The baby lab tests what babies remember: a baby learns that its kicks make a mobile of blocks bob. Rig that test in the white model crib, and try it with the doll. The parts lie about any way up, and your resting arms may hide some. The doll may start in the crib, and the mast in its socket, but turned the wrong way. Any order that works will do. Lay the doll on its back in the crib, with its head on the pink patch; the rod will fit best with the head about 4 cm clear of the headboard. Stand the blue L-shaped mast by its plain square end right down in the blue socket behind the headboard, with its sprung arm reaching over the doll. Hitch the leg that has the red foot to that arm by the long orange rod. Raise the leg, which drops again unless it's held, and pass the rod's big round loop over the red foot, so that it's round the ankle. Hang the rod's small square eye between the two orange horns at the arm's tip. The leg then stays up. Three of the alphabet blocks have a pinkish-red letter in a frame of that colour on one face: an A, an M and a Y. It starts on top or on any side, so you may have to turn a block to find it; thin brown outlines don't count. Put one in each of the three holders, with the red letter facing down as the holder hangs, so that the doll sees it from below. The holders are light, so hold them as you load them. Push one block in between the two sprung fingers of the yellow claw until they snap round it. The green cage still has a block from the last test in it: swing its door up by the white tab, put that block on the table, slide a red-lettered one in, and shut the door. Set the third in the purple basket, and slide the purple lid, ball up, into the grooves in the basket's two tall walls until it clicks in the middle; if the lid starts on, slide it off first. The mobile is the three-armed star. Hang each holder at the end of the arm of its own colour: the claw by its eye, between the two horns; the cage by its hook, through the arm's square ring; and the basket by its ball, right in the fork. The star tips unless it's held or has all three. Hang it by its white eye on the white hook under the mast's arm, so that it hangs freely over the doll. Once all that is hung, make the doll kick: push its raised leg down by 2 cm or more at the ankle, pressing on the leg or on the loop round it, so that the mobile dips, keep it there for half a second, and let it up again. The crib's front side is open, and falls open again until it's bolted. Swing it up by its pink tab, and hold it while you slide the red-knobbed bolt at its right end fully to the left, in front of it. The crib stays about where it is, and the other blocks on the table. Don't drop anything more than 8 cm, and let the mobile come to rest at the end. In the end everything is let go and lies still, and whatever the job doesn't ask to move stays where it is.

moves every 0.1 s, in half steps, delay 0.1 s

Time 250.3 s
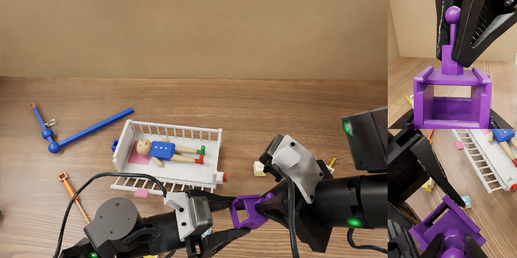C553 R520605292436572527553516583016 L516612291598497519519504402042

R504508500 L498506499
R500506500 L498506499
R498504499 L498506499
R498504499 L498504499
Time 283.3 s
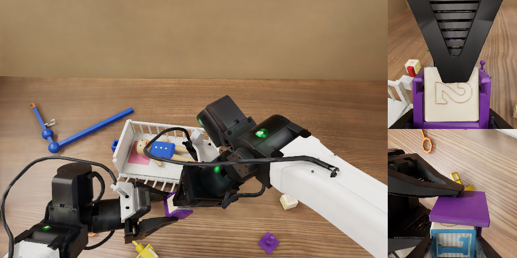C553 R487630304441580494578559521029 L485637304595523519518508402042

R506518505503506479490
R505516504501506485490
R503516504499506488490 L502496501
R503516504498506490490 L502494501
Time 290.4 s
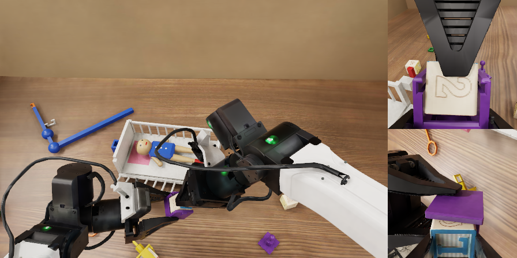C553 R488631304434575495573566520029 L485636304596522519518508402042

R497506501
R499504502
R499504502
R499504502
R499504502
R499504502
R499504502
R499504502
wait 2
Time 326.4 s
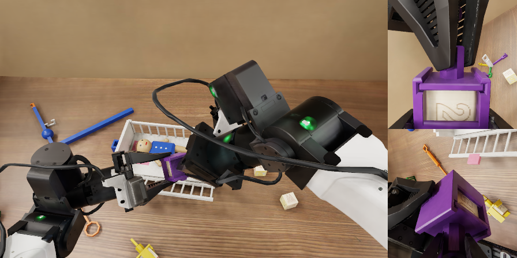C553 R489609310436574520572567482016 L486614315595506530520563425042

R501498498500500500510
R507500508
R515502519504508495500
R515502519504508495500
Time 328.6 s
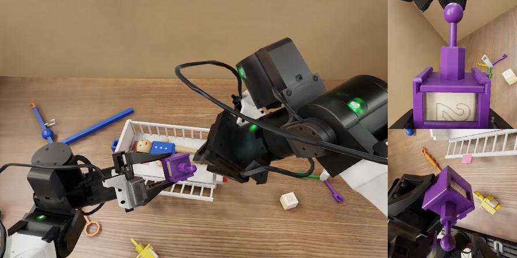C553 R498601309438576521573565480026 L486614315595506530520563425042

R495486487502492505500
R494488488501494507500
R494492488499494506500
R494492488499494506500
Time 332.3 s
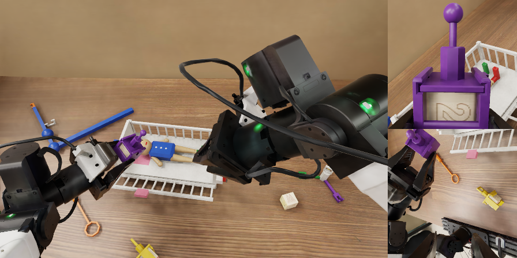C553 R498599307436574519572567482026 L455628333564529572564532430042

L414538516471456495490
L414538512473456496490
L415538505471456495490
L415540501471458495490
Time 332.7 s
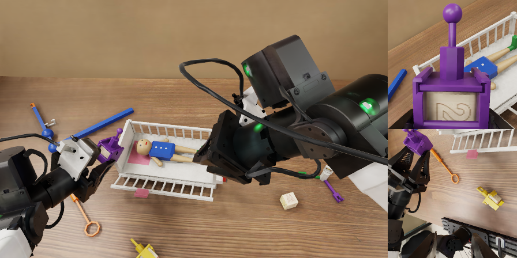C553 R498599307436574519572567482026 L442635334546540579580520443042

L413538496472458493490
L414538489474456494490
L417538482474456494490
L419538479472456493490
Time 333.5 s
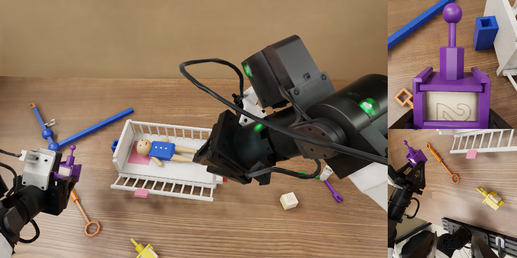C553 R498599307436574519572567482026 L416648327512563577598503482042

L430534453473456491490
L431534451475456492490
L436534444475456492490
L440534440473456491490
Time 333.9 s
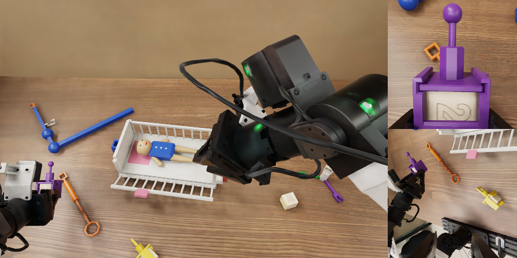C553 R498599307436574519572567482026 L405654318498574567600498506042

L445532435473456491490
L446530434473458491490
L453528428473458491490
L456528425473458491490
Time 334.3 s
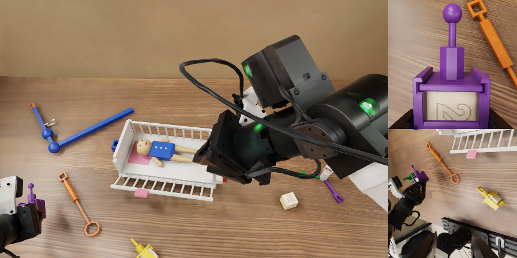C553 R498599307436574519572567482026 L397659307488584553596495529042

L463524424473458491490
L466522423473458491490
L475520428475462492490
L479518434477466493490
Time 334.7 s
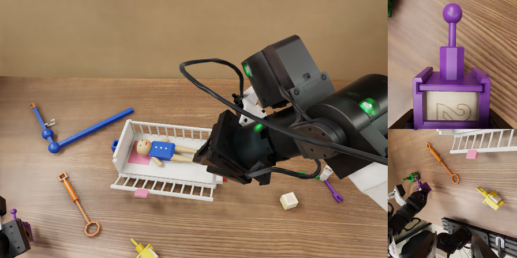C553 R498599307436574519572567482026 L393662294483591537587496549042

L486512455485478495490
L493516463487482494490
L500520469488486492490
L504524469488486492490
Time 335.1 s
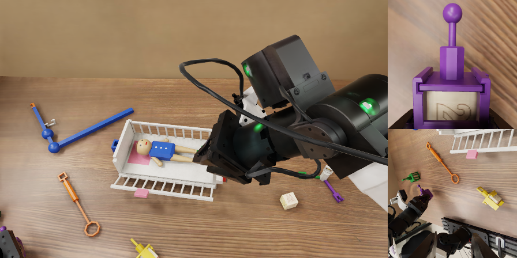C553 R498599307436574519572567482026 L391664288481594529581499558042

L507522477490490493490
L510524480492494494490
L511530481493494492490
L514534480493494492490
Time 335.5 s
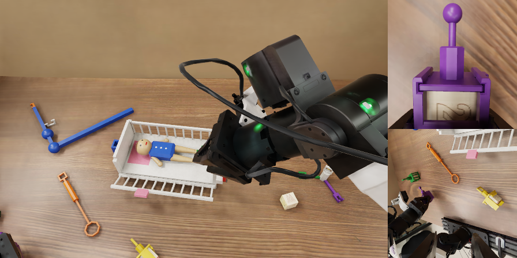C553 R498599307436574519572567482026 L390665287481595526579499561042

L516534481493496492490
L515536483495496493490
L511538487496496494490
L511536487498498495490
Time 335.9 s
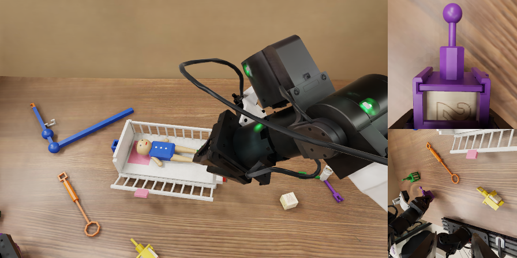C553 R498599307436574519572567482026 L389667287479594526579500562042

L516532486496498494490
L521528484495498493490
L520526485495498493490
L520526485495500491490
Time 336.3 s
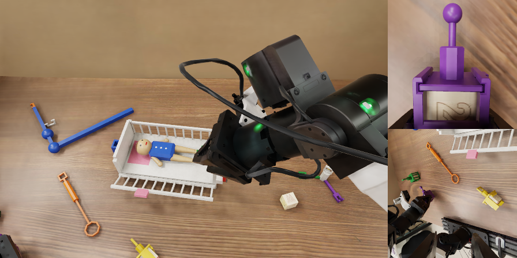C553 R498599307436574519572567482026 L389668287479594526578500562042

L520524487495500491490
L516518490496500494490
L508510493
L504506495
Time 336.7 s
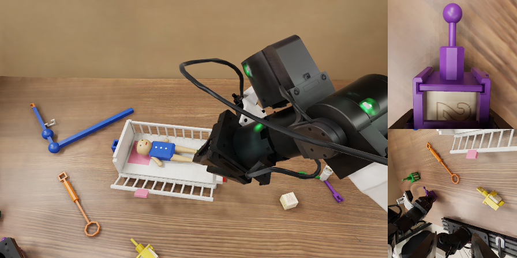C553 R498599307436574519572567482026 L391670285482595524578499562042

hold
hold
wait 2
L500500500500500500530
L500502500500500500530
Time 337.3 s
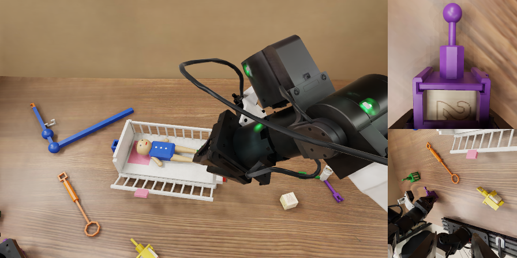C553 R498599307436574519572567482026 L391671285482595524578499562052

L500502500500500500519
hold
L496480500503500504500
L492460503505500507500
L503448495503500504500
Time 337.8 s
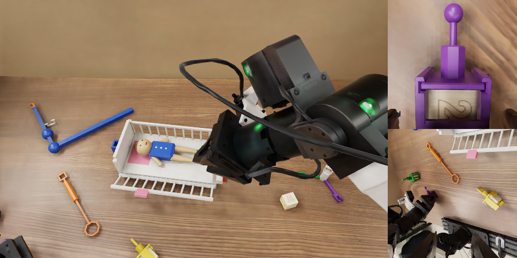C553 R498599307436574519572567482026 L392670284482596524578499563071

L507440490501502503500
L494448499
L482460509505502509500
L481470511505502507500
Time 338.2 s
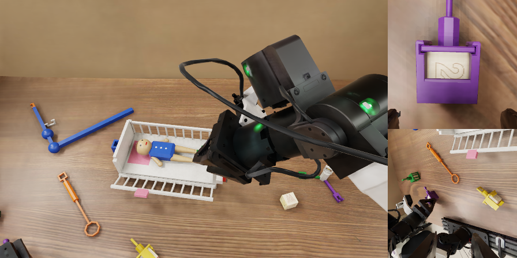C553 R498599307436574519572567482026 L394666282484596522577498563071

L486474511504502506500
L486474511504502506500
L486474511504502506500
L487480509504502506500
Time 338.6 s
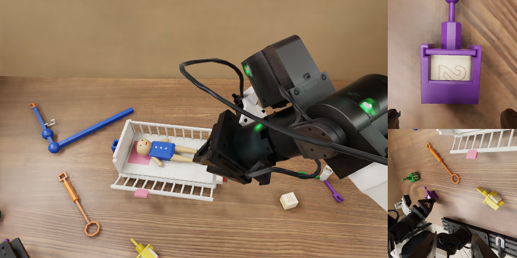C553 R498599307436574519572567482026 L393664282483596523577499563071

L495488506
L498494504
hold
hold
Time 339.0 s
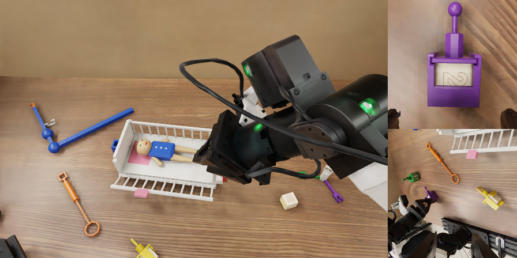C553 R498599307436574519572567482026 L392663283482595524578499563071

hold
hold
L497492516499498497468
L493484532501496494468
L491480556499484488484
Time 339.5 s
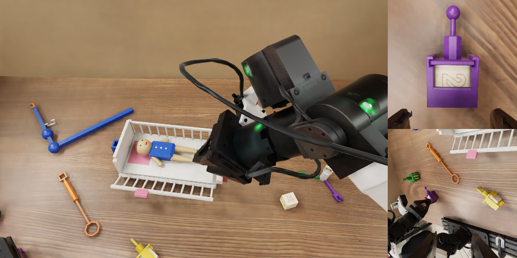C553 R498599307436574519572567482026 L392661285482595524579499562040

L492482567496470480500
L496486576496458476500
L497488579495448473500
L501496549496456480500
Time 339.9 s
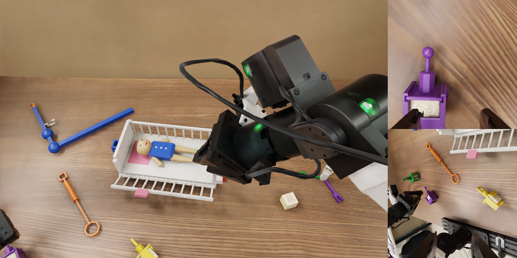C553 R498599307436574520572567482026 L391656298490597522572492569040

L500500551496454480500
L501498558495450478500
L501502549495460482500
L501504554496458480500
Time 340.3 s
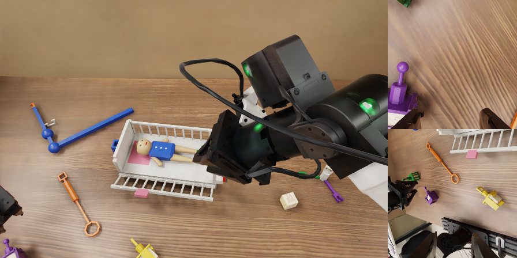C553 R498599307436574520572567482026 L390654308495598519556487582040

L505504563496454476500
L505504580495450473500
L508506584495446469500
L510508585496446467500
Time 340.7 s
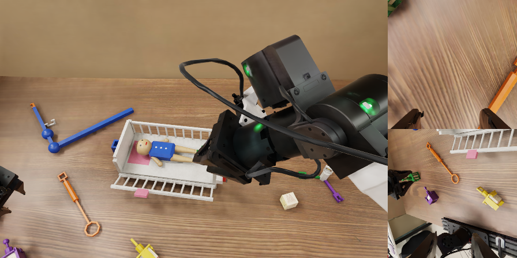C553 R498599307436574520572567482026 L390653320501599517538484591040

L512510586496444467500
L514514585496444467500
L515516587495444464500
L516520586495446464500
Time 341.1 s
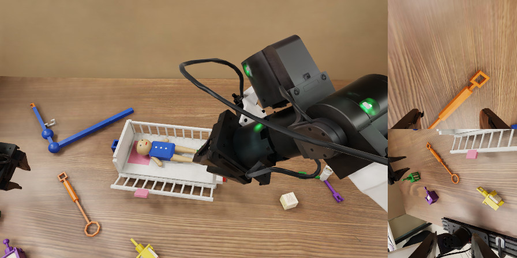C553 R498599307436574520572567482026 L389652334510598517512481597040

L516522586495446464500
L518524587493446463500
L518526587493446463500
L518530582492448463500
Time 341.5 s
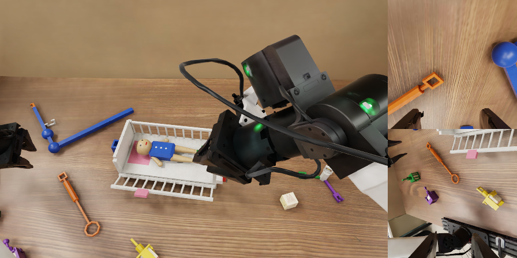C553 R498599307436574520572567482026 L389653349519596521486481597040

L521532575492450463500
L521528548492464471500
L523528540491466473500
L521526539491468473500
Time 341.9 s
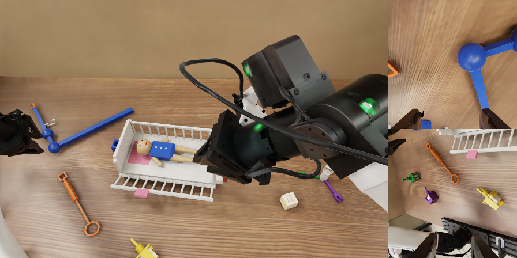C553 R498599307436574520572567482026 L390655358527593524466486593040

L517528533493474479500
L520534527491476478500
L518532527491478478500
L517530524492480480500
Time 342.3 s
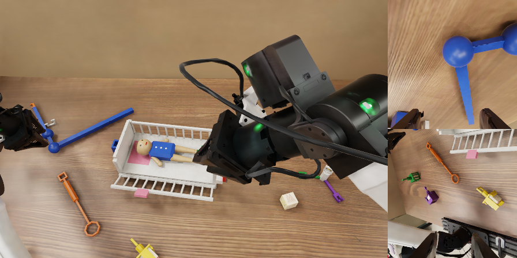C553 R498599307436574520572567482026 L391655364530591527455489588040

L517532519491482482500
L518532518491484482500
L517532519493486483500
L516532512492490485500
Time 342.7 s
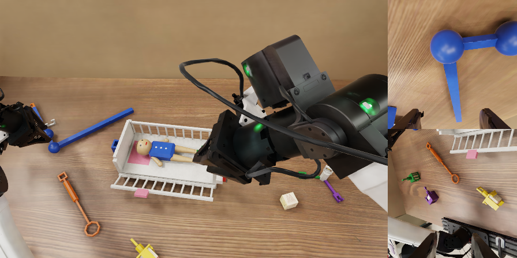C553 R498599307436574520572567482026 L391656367532590529448491585040

L517530511492488485500
L518530513492486485500
L518530513492486485500
L517530511491490487500
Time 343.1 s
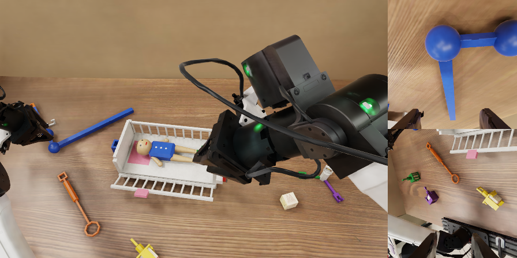C553 R498599307436574520572567482026 L392657369534589530444494583040

L515530505493494488500
L514528503492496489500
L515528501492496489500
L513530500494496490500
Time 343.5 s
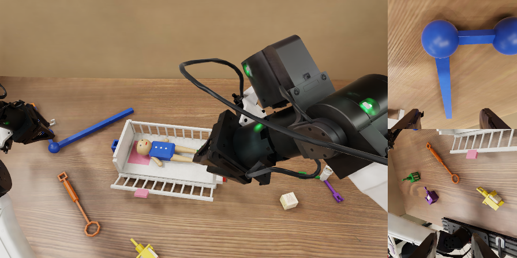C553 R498599307436574520572567482026 L392657370535589530443495582040

L512526499495498493500
L511518496495498496500
L507514495
L505512494
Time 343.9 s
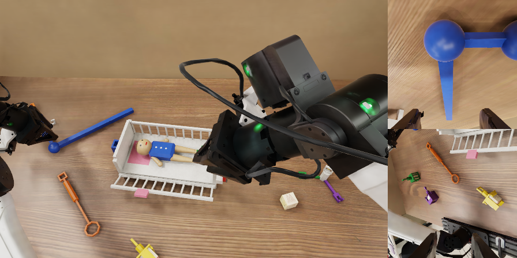C553 R498599307436574520572567482026 L393659370537588528442499581040

L502508496
L499504497
hold
hold
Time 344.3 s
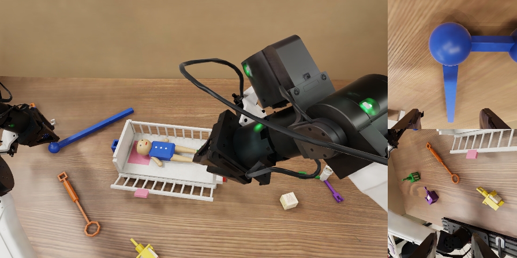C553 R498599307436574520572567482026 L394660369538589527441500581040

hold
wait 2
L506516501498502499500
L513532500495502497500
L519544502495502497500
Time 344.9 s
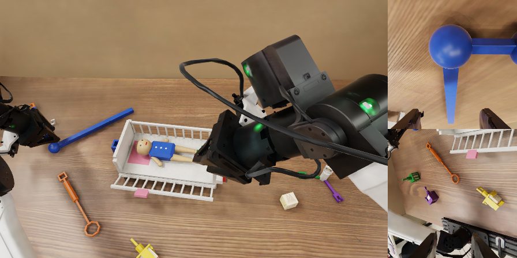C553 R498599307436574520572567482026 L394662370538589527442500581040

L523548507495502497500
L518534504
L513528504
L509524509
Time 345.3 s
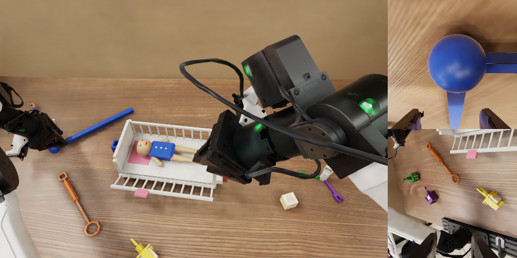C553 R498599307436574520572567482026 L397667371539589526443501582040

L508524506
L511524505
L511522505498498499500
L509522504
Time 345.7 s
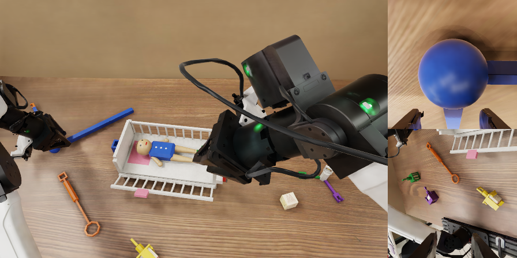C553 R498599307436574520572567482026 L398670372538588526442501582040

L509520504
L508518506500498500500
L507516508
L508512502
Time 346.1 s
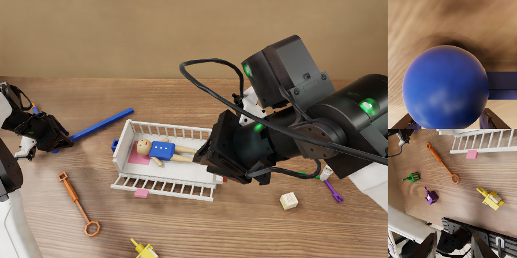C553 R498599307436574520572567482026 L399673373538588527442500581040

L506506501
L502506501
L502504501
L502504501
L502504501
hold
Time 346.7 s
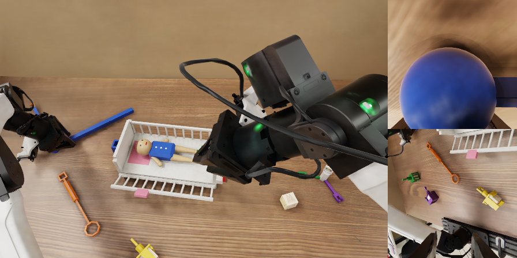C553 R498599307436574520572567482026 L399674373538588527442500581040

hold
hold
hold
L497496501
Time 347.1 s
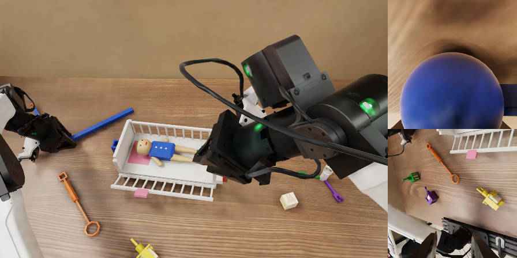C553 R498599307436574520572567482026 L400674373538588527442501581040

hold
hold
L499496502
hold
L497498501
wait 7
L499496502502500501466
L498496504501500503466
L499496502499500502486
L499496502500500500492
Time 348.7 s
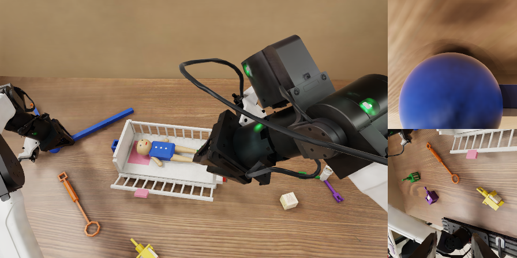C553 R498599307436574520572567482026 L400674373538588527442501581014

L497496505502500501492
L497496505502500501492
L498496504
L498498504
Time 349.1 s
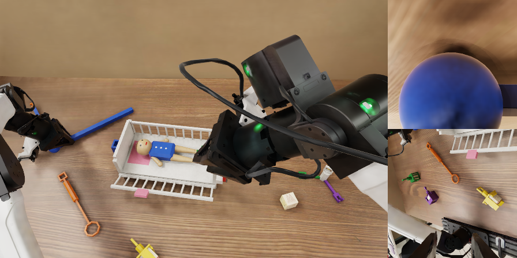C553 R498599307436574520572567482026 L399674374538588527442500581014

hold
hold
hold
hold
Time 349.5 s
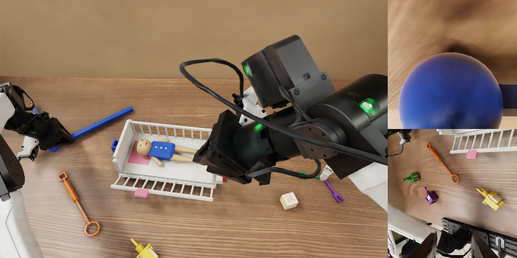C553 R498599307436574520572567482026 L399674374538588527442500581014

hold
R494508499501498498500 L497474507504500502490
R489516499502498496500 L493446514507500503490
R486524502505498494500 L497420512510504507490
R481528502506498492500 L504406506511506510490
R483526503506498492500 L509404500513508511490
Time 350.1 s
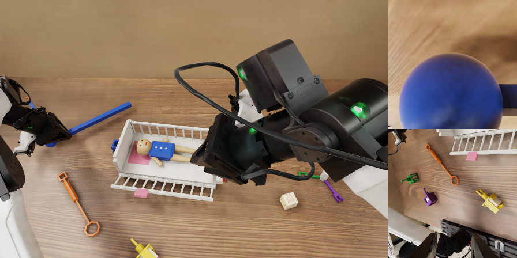C553 R496601308436574521573567485026 L399668375537589527442500581014

R481530506507500490500 L513384500518516518490
R478536509508500488500 L517366497523522522490
R480536508506500487500 L515370496524522523490
R478542514509500486500 L515372496526526528490
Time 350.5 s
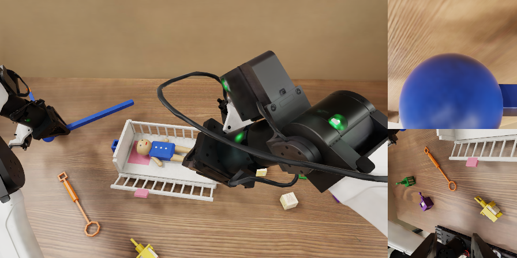C553 R493604309439575525575565489026 L402657374534590527448494585014

R471550519512502484500 L518378491525530532490
R477548515507500486500 L513402491521526526490
R476552517509502482500 L515398492524528529490
R472552522515502483500 L516390490525532532490
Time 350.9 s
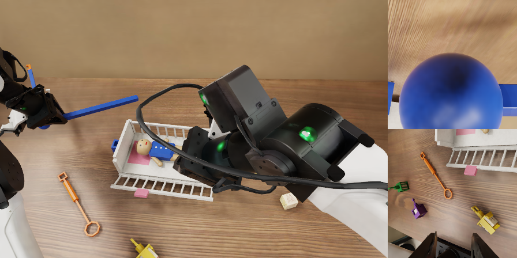C553 R489609311442576530578562494026 L405646373528591530460482590014

R464558523519500480500 L520382485526536537490
R468564525518502477500 L524374487532540540490
R469564527518502476500 L523376485532540540490
R468562525520502477500 L522384482529540541490
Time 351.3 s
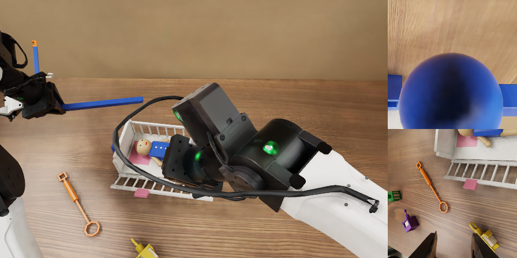C553 R482615315447576538582557501026 L410632372520591535480468593014

R468562525520502477500 L521396479526540539490
R470562525521502475500 L522404477525540541490
R470562525521502475500 L519404478526540542490
R470562525523500476500 L520402477527540540490
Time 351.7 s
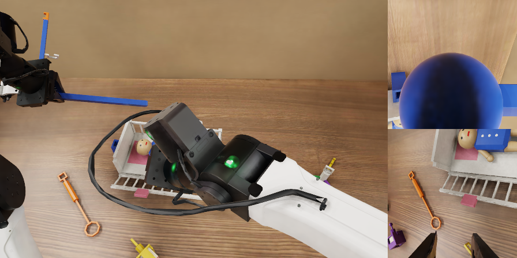C553 R475622318453575547586550507026 L414621371513590541505458591014

R471562524523500476500 L520410477527540540490
R471564524522500473500 L520422477525540541490
R472564522522500473500 L522434473522540542490
R471564524524502474500 L522440473520540541490
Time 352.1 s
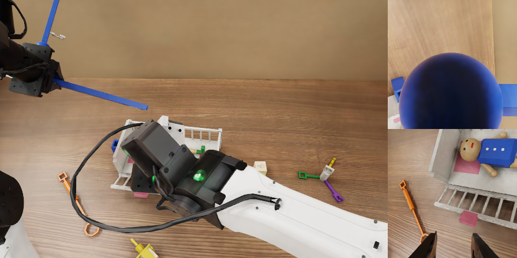C553 R469629322458572556590542513026 L418610370506586551530450581014

R472560522523502476500 L522444473520538541490
R473560523521502475500 L522446473521538539490
R474560521521500475500 L521450470521538539490
R473556520523500476500 L521452470522540542490
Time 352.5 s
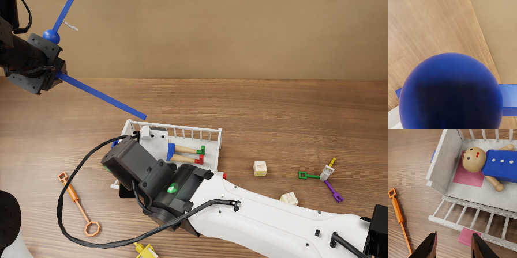C553 R463636326464568564593533517026 L423603368503581559553449568014

R473550518522500477500 L520456472522540542490
R474548516520502477500 L522460473520540541490
R476544517519502478500 L522466473520538541490
R473534518520500481500 L522470473520538541490
